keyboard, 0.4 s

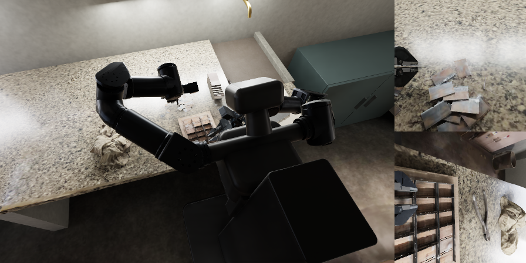R 74 870 505, -74 63 -23, -28 2 96, 19. L -141 855 745, -16 82 54, 23 57 -79, 4. Camera 904, 0 85 53, 100 0 0

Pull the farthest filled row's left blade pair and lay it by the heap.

R> x1 L> a4 f11 w7 i1 z12
